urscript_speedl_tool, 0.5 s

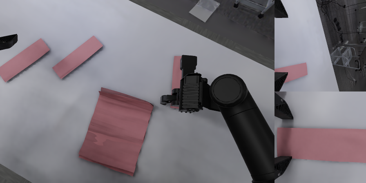R 156 747 87, 0 100 0, 100 0 -9, 81. L -389 560 317, 63 59 51, 63 0 -78, 108. Camera 748, 0 98 17, 100 0 0

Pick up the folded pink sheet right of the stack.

speedl(in_tool([0.001, 0.000, -0.003, 0.00, 0.00, 0.00]), a=5) # right
rq_move(87) # right
speedl(in_tool([0.026, 0.064, 0.035, -0.10, 0.05, 0.02]), a=5) # left
rq_move(107) # left
